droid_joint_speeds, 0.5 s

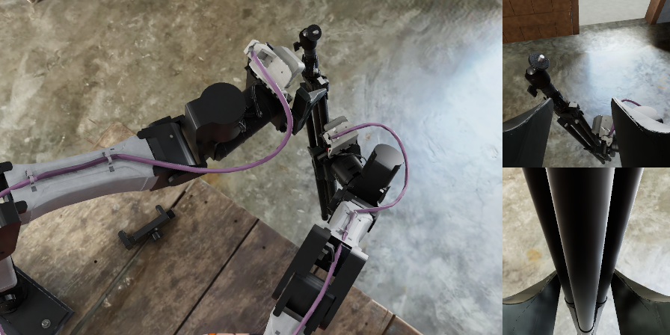R joints 4 165 111 18 -56 -34, 592 -53 -82, 40 85 -33, 91 -41 6, 49. L joints -29 107 82 20 -16 -3, 528 -21 293, 97 -22 -9, -22 -97 3, 58. Camera 142 -196 1143, 25 18 -95, 58 -81 0

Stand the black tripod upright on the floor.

[-0.01, 0.20, 0.05, 0.50, 0.00, 0.40, 0.95, -0.01, 0.14, 0.10, 0.14, -0.01, 0.02, 0.33]
